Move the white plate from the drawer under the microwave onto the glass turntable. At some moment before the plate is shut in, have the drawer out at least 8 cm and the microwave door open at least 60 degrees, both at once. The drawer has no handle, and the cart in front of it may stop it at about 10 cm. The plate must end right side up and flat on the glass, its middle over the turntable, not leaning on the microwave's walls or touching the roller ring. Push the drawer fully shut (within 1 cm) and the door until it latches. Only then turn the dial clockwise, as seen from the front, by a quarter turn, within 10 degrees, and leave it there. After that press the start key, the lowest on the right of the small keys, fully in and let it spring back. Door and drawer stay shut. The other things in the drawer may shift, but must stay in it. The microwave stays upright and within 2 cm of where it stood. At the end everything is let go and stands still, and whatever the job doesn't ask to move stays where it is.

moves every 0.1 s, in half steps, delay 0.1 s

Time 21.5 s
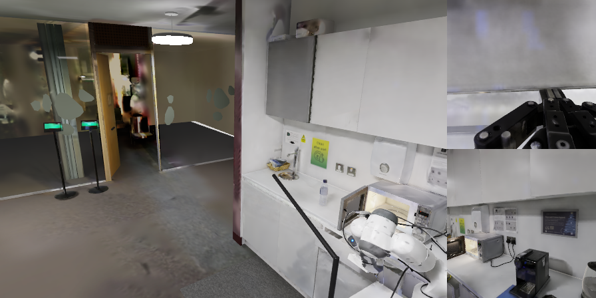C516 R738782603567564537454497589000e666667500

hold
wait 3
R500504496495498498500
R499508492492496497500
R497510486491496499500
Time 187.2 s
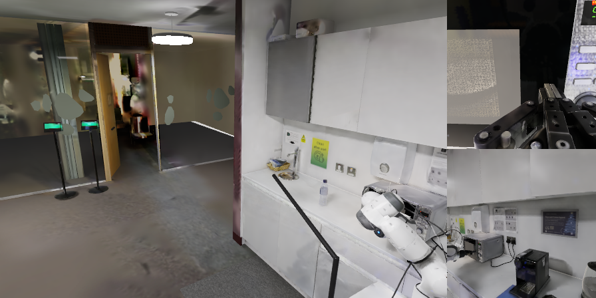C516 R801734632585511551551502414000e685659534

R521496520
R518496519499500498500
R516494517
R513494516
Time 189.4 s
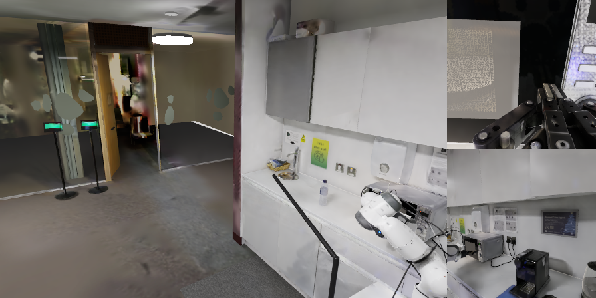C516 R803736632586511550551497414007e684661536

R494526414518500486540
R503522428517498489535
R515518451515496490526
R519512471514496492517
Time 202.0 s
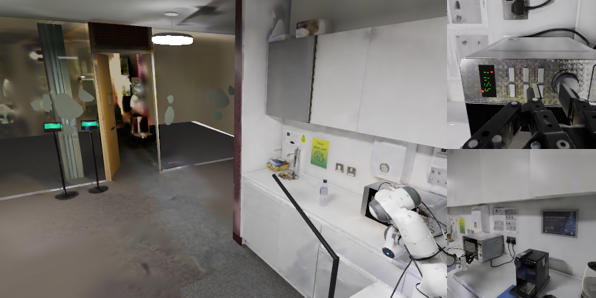C516 R804734613585489552508599507032e698647529

R476496467498504494540
R481494469498504494540
R486494471499506496534
R490494474499506496525
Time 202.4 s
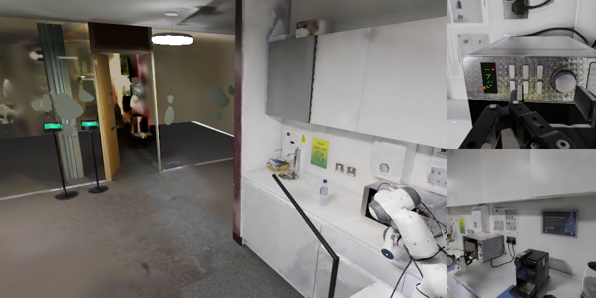C516 R802735612584489552508599508066e697647528

R492494475499506496517
R492494475497506497508
R492494475497506497500
R490496480
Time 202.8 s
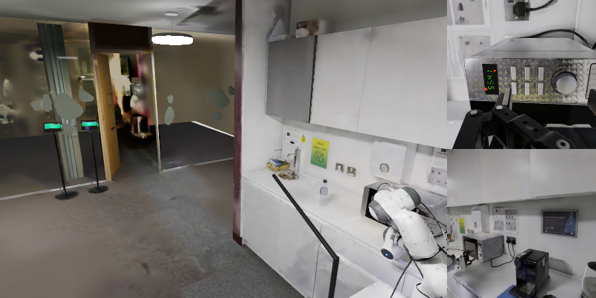C516 R802734611585488551509599508087e696646527

R493500488
R497502493
hold
hold
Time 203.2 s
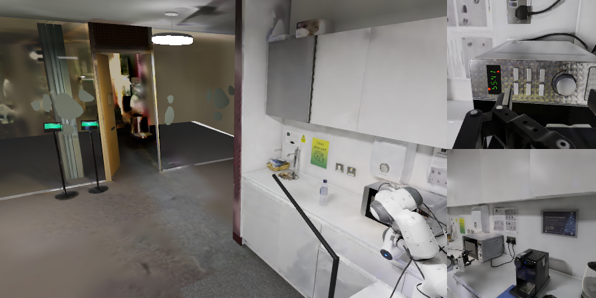C516 R800734609586488550510599506087e697645525

hold
hold
hold
R500498504
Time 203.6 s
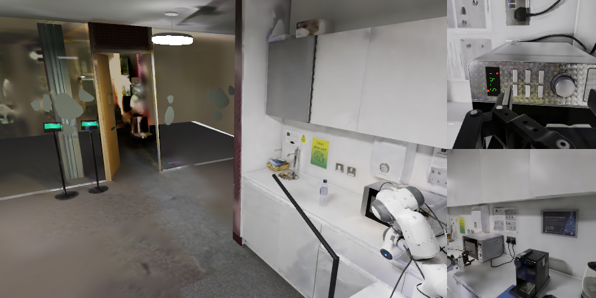C516 R801734609586489550509599506087e698644525

R500498504
R500498504
R500498504
R500498504
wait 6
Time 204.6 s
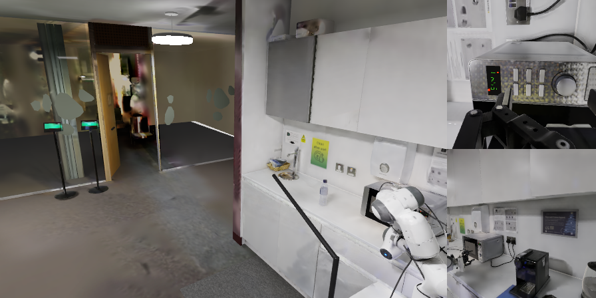C516 R801734609586489550509599506087e698644525

hold
hold
hold
hold
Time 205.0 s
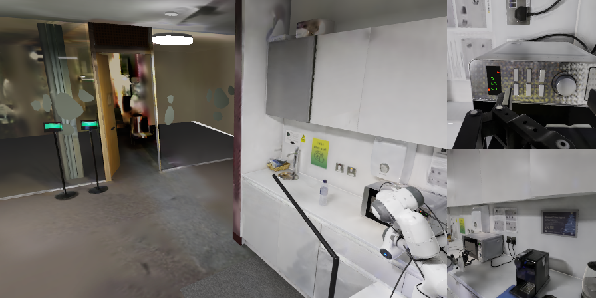C516 R801734609586489550510599506087e698644525

done
